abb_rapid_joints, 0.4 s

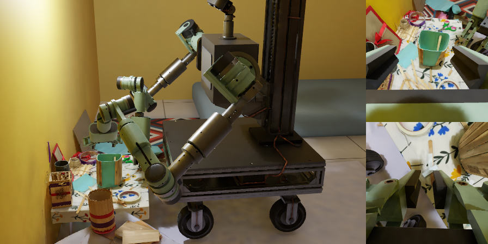R joints 144 -95 -123 -91 42 112 15, 412 -6 97, 6 23 -97, 82 -56 -8, 16. L joints 44 64 -50 -105 -72 62 17, 549 101 227, 9 -75 -65, -99 -12 -1, 68. Torso joints 46. Base. Head 0 58. Camera 437 1645 876, -12 -93 -34, -99 13 0
T_ROB_R: MoveAbsJ [144.3,-95.5,-123.3,-90.6,41.9,112.1,14.6], vmax, fine, tool0;
T_ROB_R: g_MoveTo 16.4;
T_ROB_L: MoveAbsJ [43.9,63.6,-49.9,-105.1,-72.2,62.4,17.3], vmax, fine, tool0;
T_ROB_L: g_MoveTo 68.2;
Set_torso [46.1];
Set_base [0.0,0.0,0.0];
Set_head [0.0,57.9];

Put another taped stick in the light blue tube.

T_ROB_R: MoveAbsJ [139.7,-93.1,-130.9,-89.6,38.0,101.5,8.9], vmax, fine, tool0;
T_ROB_R: g_MoveTo 18.4;
T_ROB_L: g_MoveTo 70.0;
